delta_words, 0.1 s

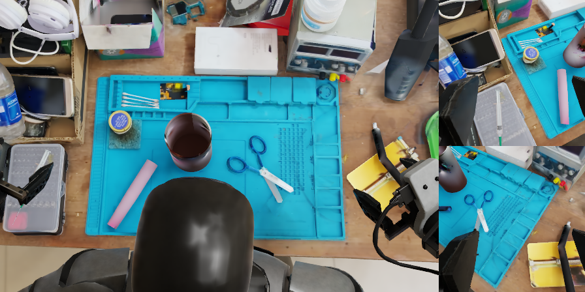R 237 766 154, -47 58 67, 84 4 55, 80. L -280 741 183, 37 60 71, 90 -4 -43, 80. Camera 955, 0 97 26, 100 0 0

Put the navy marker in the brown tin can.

R left 33 down 24 away 5 tipaway 1 ccw 12
